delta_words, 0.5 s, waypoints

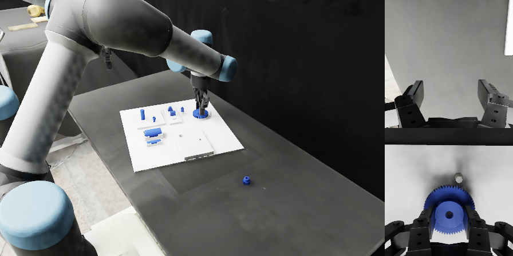R 32 614 1012, 0 100 1, 31 1 -95, 31. L -350 491 1168, 1 100 0, 31 0 -95, 60. Camera 660, 0 57 82, 100 0 0

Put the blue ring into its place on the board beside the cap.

R down 6 tipaway 0 close 31 L right 0 close 1
